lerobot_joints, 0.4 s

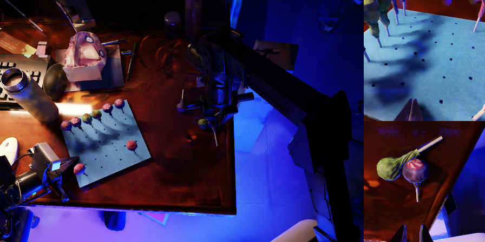R joints 5 126 115 -89 -7 28, 380 -238 75, -24 9 -97, -37 -93 1, 14. L joints -4 138 94 -17 64 59, 498 123 17, 17 -91 -38, -98 -19 0, 0. Camera 158 -3 766, 36 -21 -91, -51 -86 0
{"right_j1.pos": 5.2, "right_j2.pos": 126.5, "right_j3.pos": 114.8, "right_j4.pos": -89.2, "right_j5.pos": -7.2, "right_j6.pos": 27.7, "right_grip.pos": 16, "left_j1.pos": -3.8, "left_j2.pos": 137.9, "left_j3.pos": 94.5, "left_j4.pos": -16.9, "left_j5.pos": 63.5, "left_j6.pos": 59.4, "left_grip.pos": 0}

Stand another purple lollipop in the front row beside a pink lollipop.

{"right_j1.pos": 5.4, "right_j2.pos": 125.9, "right_j3.pos": 109.9, "right_j4.pos": -85.0, "right_j5.pos": -7.7, "right_j6.pos": 27.8, "right_grip.pos": 17, "left_j1.pos": -3.8, "left_j2.pos": 138.1, "left_j3.pos": 94.3, "left_j4.pos": -18.2, "left_j5.pos": 62.9, "left_j6.pos": 59.5, "left_grip.pos": 0}
